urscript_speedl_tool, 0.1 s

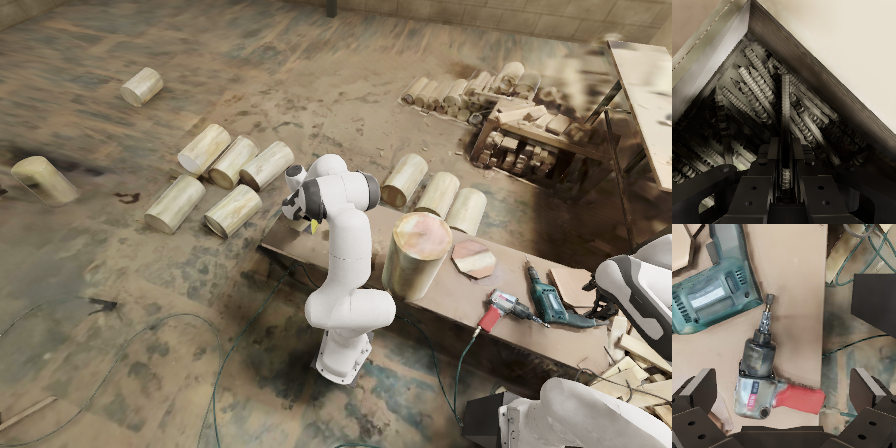R 748 882 326, -2 100 -1, -40 -2 -91, 85. L -138 1147 858, 10 99 8, 95 -12 28, 7. Camera 1181, -1 82 58, 100 1 0

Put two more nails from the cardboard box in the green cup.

speedl(in_tool([0.000, 0.000, 0.000, 0.00, 0.00, 0.00]), a=5) # right
rq_move(0) # right
speedl(in_tool([0.012, 0.025, -0.176, 0.00, 0.00, 0.00]), a=5) # left
rq_move(254) # left
